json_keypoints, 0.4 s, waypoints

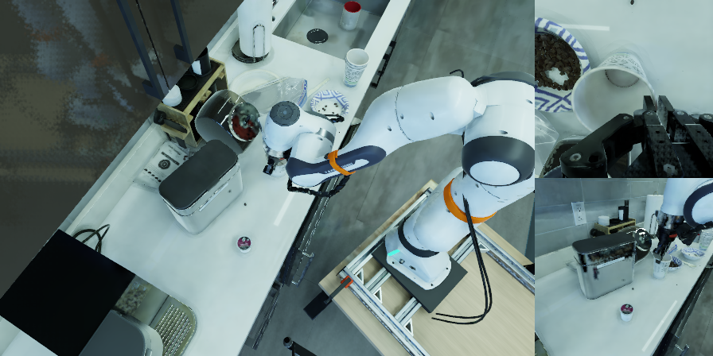R 458 199 116, 16 -6 -99, -42 90 -12, 12. Camera 49 576 1105, 35 -30 -89, -65 -76 0
{"arm": {"points": [439.2, 205.7, 234.0, 464.8, 184.7, 117.6, 451.6, 213.2, 113.9]}}

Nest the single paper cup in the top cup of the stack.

{"arm": {"points": [436.8, 204.8, 235.4, 461.3, 188.0, 118.6, 452.0, 207.8, 115.9]}}
